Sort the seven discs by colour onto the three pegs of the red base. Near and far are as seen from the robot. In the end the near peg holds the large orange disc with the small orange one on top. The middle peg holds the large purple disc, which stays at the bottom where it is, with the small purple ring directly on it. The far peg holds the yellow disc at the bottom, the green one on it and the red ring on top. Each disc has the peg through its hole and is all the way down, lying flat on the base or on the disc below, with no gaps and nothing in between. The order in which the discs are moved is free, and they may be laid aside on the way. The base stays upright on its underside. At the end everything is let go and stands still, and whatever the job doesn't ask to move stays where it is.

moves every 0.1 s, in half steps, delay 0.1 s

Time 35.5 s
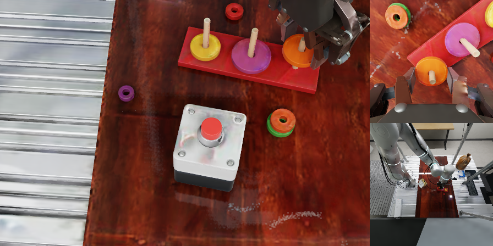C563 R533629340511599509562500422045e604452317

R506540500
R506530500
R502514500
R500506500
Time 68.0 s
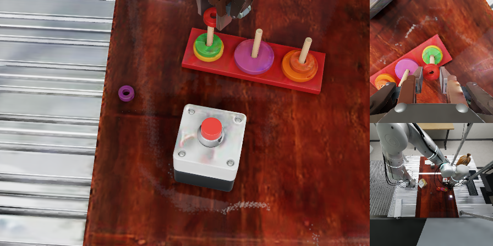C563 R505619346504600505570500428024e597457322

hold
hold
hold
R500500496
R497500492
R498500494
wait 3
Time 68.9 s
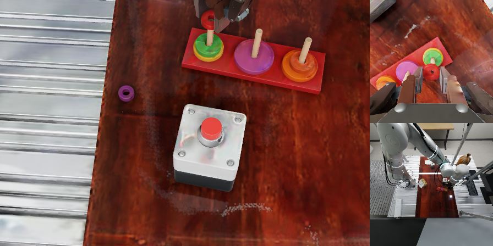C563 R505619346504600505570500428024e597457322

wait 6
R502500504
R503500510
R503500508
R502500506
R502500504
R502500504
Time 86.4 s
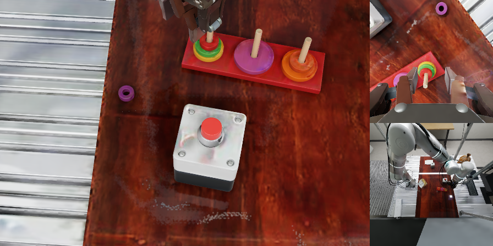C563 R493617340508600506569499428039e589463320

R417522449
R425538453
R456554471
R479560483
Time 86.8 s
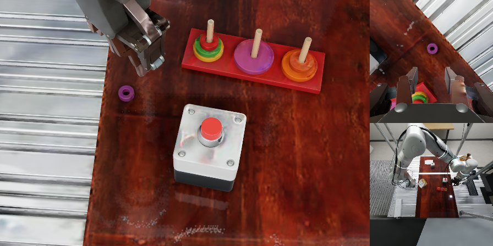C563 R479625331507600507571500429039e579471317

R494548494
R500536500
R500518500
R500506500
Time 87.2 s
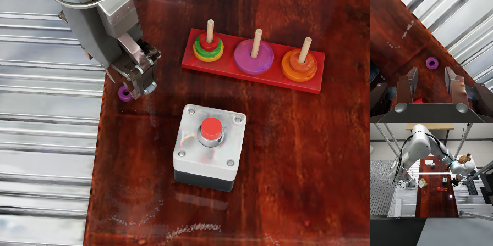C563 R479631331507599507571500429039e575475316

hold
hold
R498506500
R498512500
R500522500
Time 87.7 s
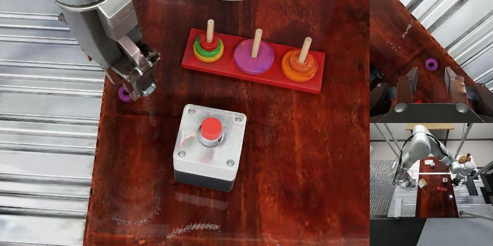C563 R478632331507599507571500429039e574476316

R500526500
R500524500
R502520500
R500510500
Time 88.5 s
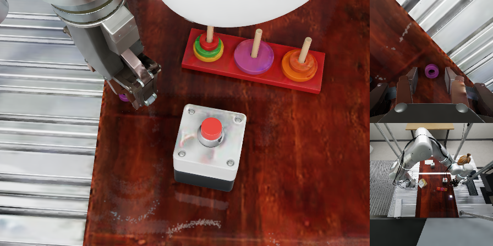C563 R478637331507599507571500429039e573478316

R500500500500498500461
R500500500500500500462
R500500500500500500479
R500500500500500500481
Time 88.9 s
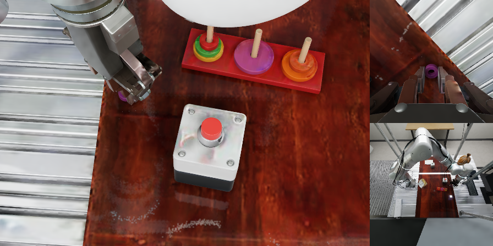C563 R478637331507599507571500430019e573478316

R500500500500500500481
R500488500500500500481
R500474500
R508448501
R514428503
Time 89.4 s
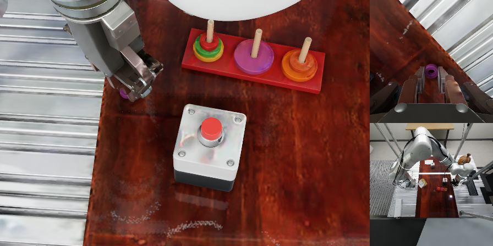C563 R479633331508599508571500430019e576475316

R539420510
R561420516
R592438524
R606454529
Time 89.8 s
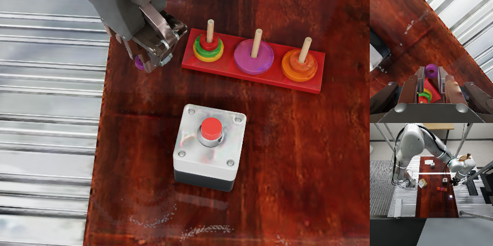C563 R489618334506599508571501430019e587464318

R618478531
R620494530
R614504529
R602506526
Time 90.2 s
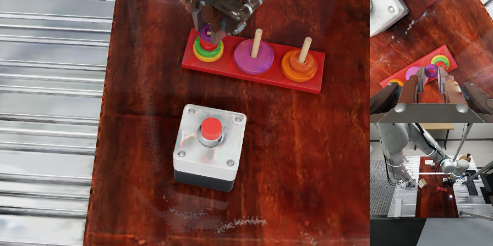C563 R509616340506600507571501430019e600455320

R573512517
R551516511
R526512506
R514504505
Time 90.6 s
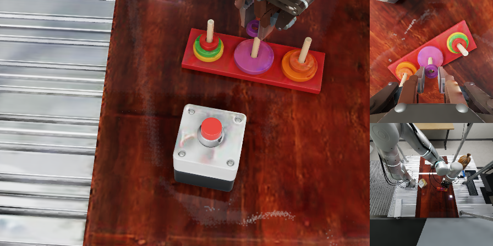C563 R519619342507599507571500430019e605452320

R502498504
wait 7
R502502500
R502504502
R502504502
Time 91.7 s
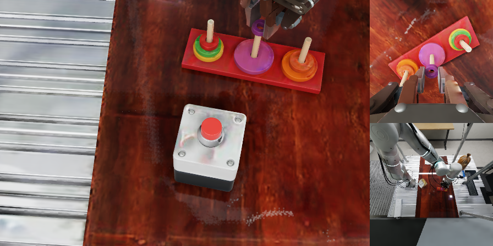C563 R520618343507599507571500430019e605452320

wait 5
R500502500
hold
hold
R500502500
R500504500
hold
hold
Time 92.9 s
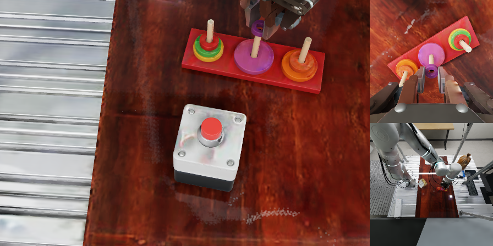C563 R520619343507599507571500430019e605452321

hold
hold
hold
R500502498
hold
hold
hold
hold
hold
R500502500
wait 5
R500502500
hold
hold
hold
hold
R500502500
R500504500
R500506500
R500506500
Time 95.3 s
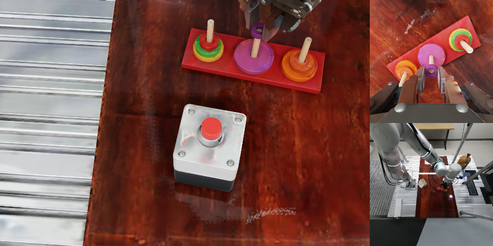C563 R520621343507599507571500430019e604453321

hold
hold
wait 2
R502506500
R502514500
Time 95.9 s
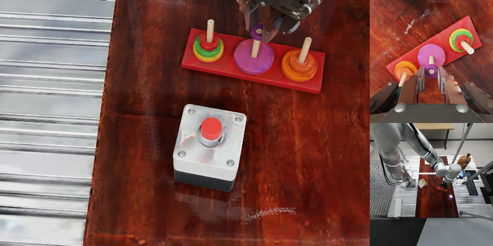C563 R519621343507600507571500430019e603453321

R504526500
R506536500
R506540500
R506542500
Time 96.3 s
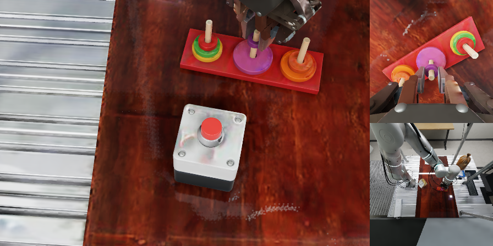C563 R519628343506600507571501430019e599456321

R502534500
R502526500
R500512500
R500504500
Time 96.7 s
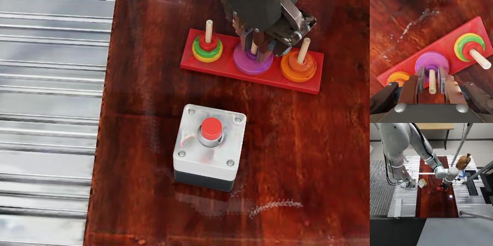C563 R520632343507599507571500430019e596458321

R498500500500500500520
R498500500500500500520
R498500500500500500520
R498500500500500500513
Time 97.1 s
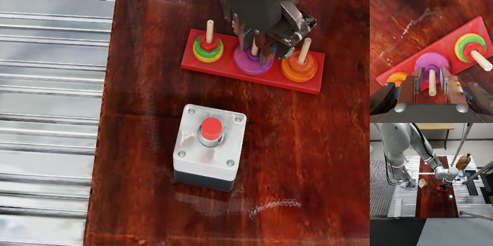C563 R520632343507599507571500430039e596458321

hold
hold
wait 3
R496488500
R492476501
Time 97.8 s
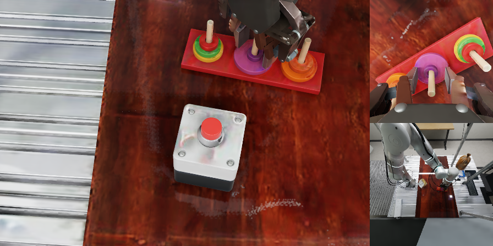C563 R520632343508599508571500430039e597457321

R488448501
R488426497
R485406487
R487396477
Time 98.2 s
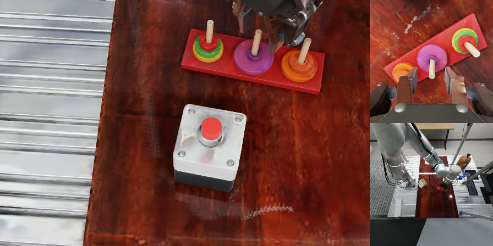C563 R520621343509599508571499429039e604453320

R485392455498498504540
R486392437498498506540
R484402439500498506540
R487412449500498504540
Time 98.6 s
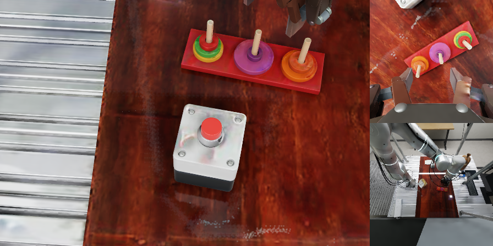C563 R520602334509599508571499429067e615448318

R488448471498498504528
R489478489498498504515
R500496498
hold
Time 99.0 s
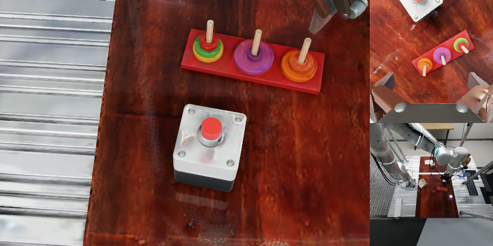C563 R518595331507600507571500430095e620446317

hold
hold
hold
hold
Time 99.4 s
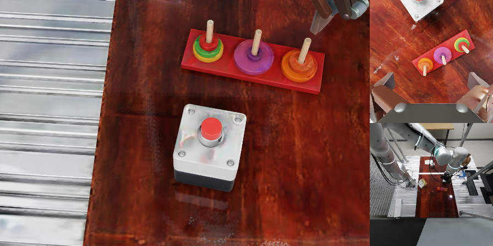C563 R519595331507600507571500430095e620446317

hold
hold
hold
hold
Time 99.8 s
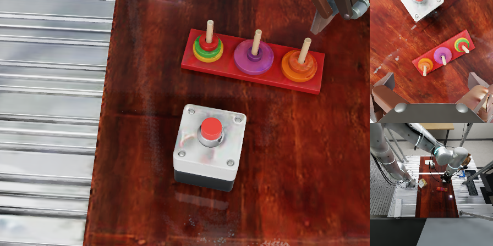C563 R519595330507600507571500430095e620446317

hold
hold
hold
hold
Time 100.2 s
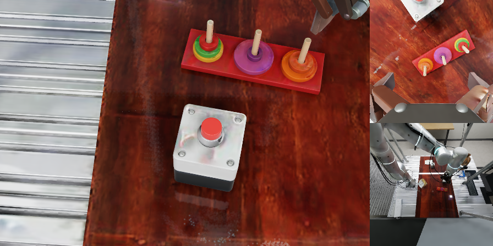C563 R519595330507600507571500430095e620446317

done
